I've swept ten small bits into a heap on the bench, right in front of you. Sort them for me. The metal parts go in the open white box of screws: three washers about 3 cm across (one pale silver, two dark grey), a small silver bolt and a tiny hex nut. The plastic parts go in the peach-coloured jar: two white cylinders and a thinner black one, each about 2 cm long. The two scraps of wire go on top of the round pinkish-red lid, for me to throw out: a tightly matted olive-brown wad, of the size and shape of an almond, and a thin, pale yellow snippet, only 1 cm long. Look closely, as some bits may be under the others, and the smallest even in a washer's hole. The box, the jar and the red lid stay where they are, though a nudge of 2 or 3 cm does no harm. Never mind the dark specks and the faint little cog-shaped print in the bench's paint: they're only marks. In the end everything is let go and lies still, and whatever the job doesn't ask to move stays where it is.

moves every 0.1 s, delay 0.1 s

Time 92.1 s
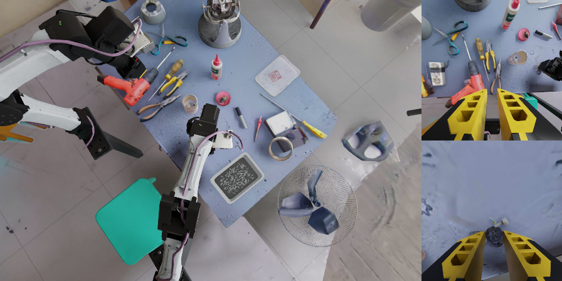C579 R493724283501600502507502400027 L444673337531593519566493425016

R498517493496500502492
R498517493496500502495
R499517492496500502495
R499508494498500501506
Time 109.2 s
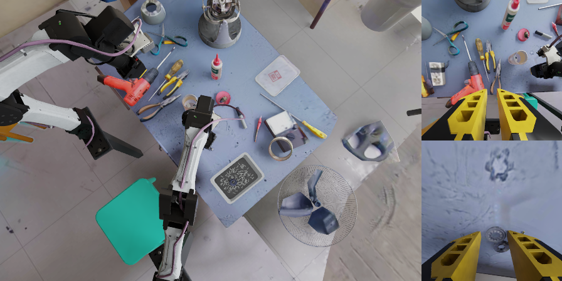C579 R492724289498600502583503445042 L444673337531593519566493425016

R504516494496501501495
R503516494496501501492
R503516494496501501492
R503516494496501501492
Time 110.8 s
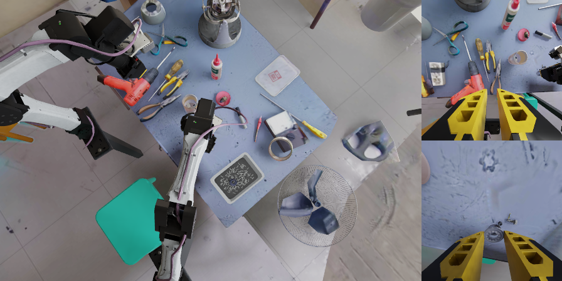C579 R495710283500600508584504446030 L444673337531593519566493425016

R527472471505502498500
R525483470503502499500
R525483469503502499500
R524478472504502498500
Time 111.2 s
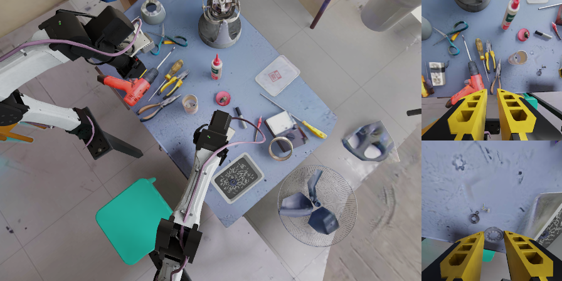C579 R504708271500600505581503442030 L444673337531593519566493425016

R525475472506503497500
R526475470507504497500
R525478470506504497500
R526481471505504497500
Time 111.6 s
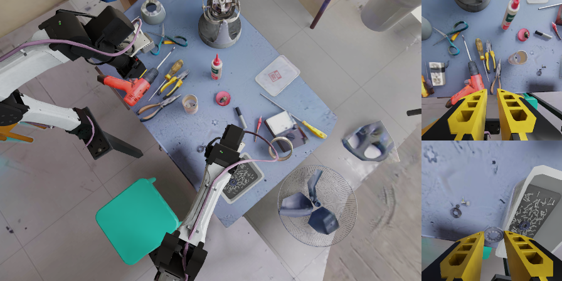C579 R511706260501600506578503438030 L444673337531593519566493425016

R526485471505505497500
R523488472504504498500
R517495479502502499500
R512499487502500499500
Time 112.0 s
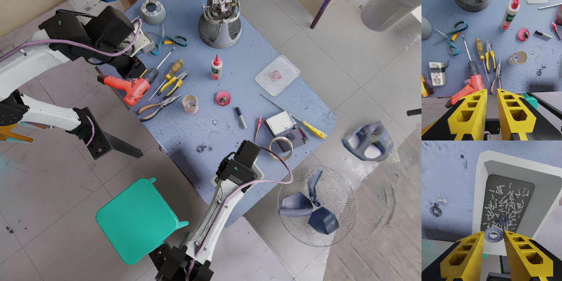C579 R519706251501600505574503433030 L444673337531593519566493425016

R508503491501500500500
R505504493
R504500496
R502503498500500500500
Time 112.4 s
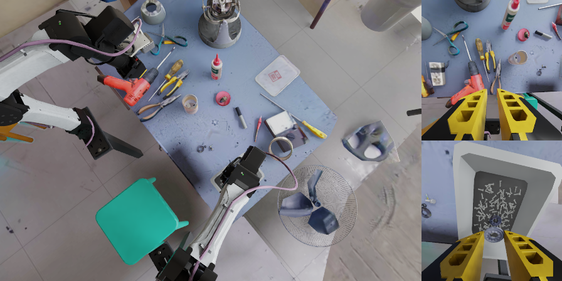C579 R521709249500600504574503433030 L444673337531593519566493425016

R501504498499500501500
R501506498
R502506498499500501500
R502505499499500501500
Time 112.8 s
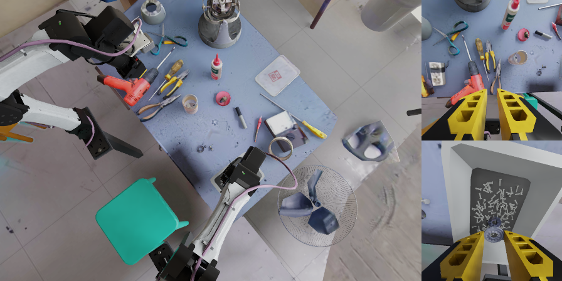C579 R521711248499600502574502433030 L444673337531593519566493425016

R501505499
R501503499
R502499500
R502497499
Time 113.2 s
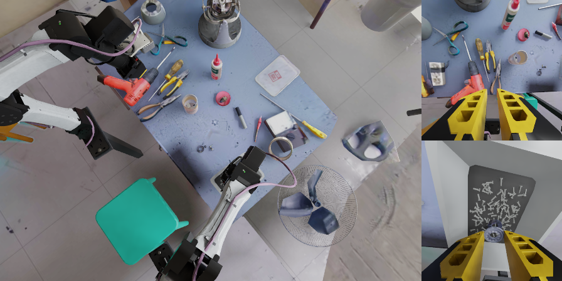C579 R521713249499600502575502433030 L444673337531593519566493425016

R501497498
R501497498
R501497498
R501497498
R501497498
R501497499
R500497499
R500497499
R500497499
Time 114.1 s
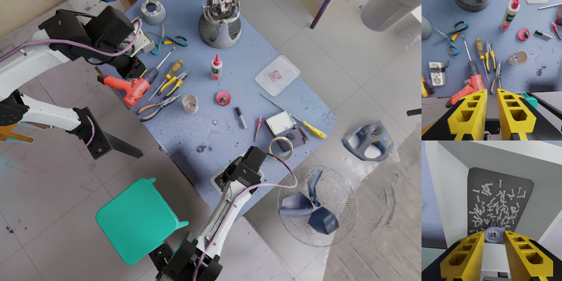C579 R521714248499600502574502433030 L444673337531593519566493425016

R500497499
R500497500
R500497500
R500497500
R499497500
R500497500
R500497500
R500497500
R500497500
R500496500
R500497500
R500496500
R500497500
R500497500
R500496500500500500514
R499497500500500500508
R500497500
R500496500
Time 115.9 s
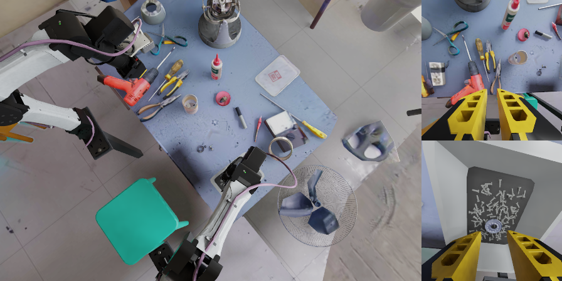C579 R521714248499600502574502433039 L444673337531593519566493425016

R500496500
R500496500
R500496500
R500485501503500498500
R499474502506500497500
R492462513510503495500
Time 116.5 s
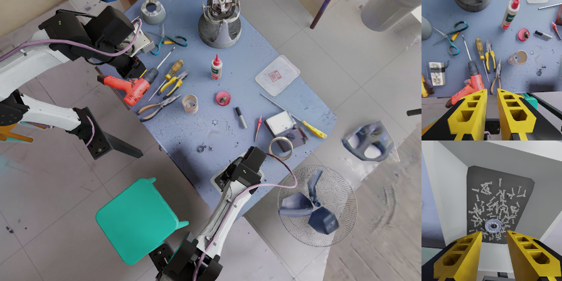C579 R521713248499600502574502433039 L444673337531593519566493425016

R484453523512505494500
R476463533511506495500
R471477540508506498500
R474489536506507500500
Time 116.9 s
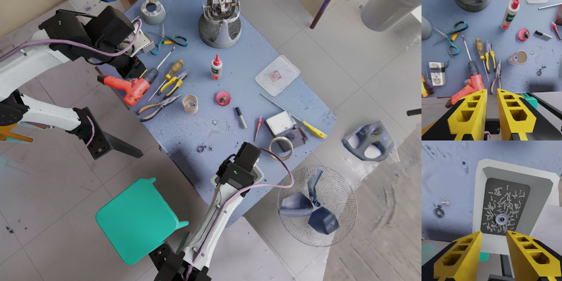C579 R515703256504599511574505433039 L444673337531593519566493425016

R476496535504508501500
R475503535503509502500
R475505535502508502500
R473504536503509502500
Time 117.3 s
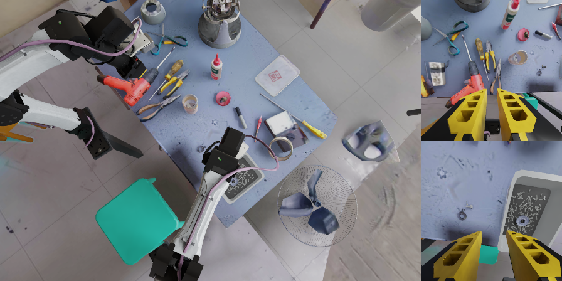C579 R507703266504599514571507430039 L444673337531593519566493425016

R474502537504510502500
R476502535504510502500
R475506534503510503500
R474510533502510503500
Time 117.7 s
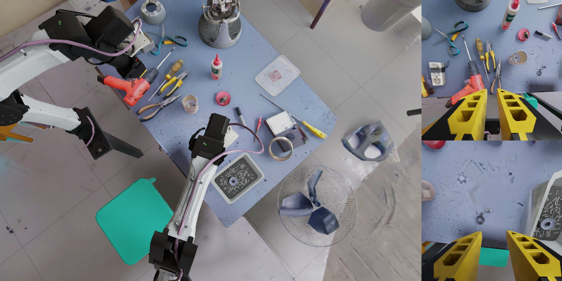C579 R499703277503599517567510427039 L444673337531593519566493425016

R475511529501509503500
R479517519499508503500
R485519510497507503500
R490520505496506503500
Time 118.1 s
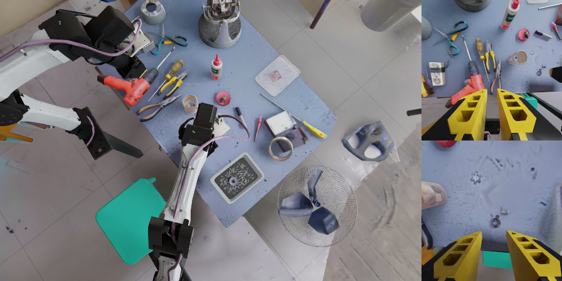C579 R493708283502599515563510423039 L444673337531593519566493425016

R492518505497505502500
R493511505498504502500
R493509504499503501500
R494508504499502501500
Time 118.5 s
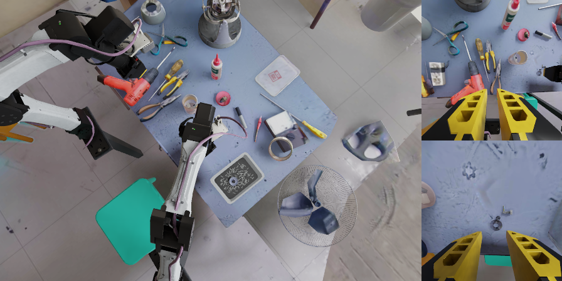C579 R492713283501599511560508421039 L444673337531593519566493425016

R495509502
R494512501498502501500
R494513500497502501500
R494516499496501501500
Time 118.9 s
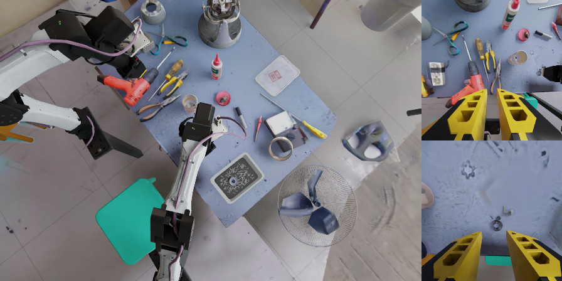C579 R492714283501599510560508420039 L444673337531593519566493425016

R495514499497501501500
R495509501
R495506502
R495505501
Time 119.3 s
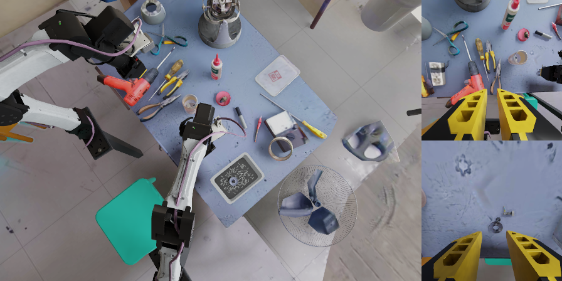C579 R491716283501600508560506420039 L444673337531593519566493425016

R496505501
R496505501
R495505501
R495505501
R495505501
R495505501
R495505501
R496505501
R498505500
R499504500
R500503500
